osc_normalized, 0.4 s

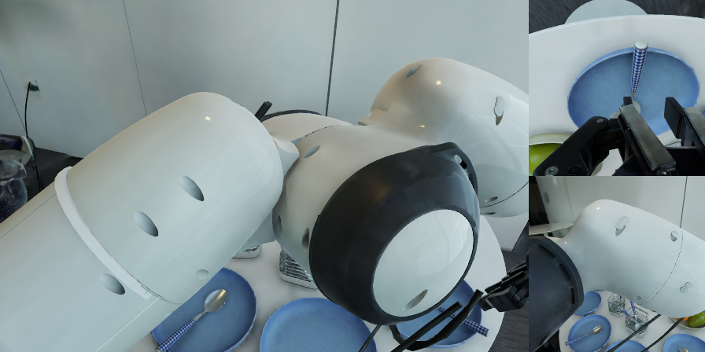R 564 -440 119, 9 39 -92, -91 40 8, 36. Camera 10 -251 710, 73 33 -60, 41 -91 0

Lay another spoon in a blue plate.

[0.045, 0.295, 0.123, 0.063, 0.007, 0.021, 0.19]
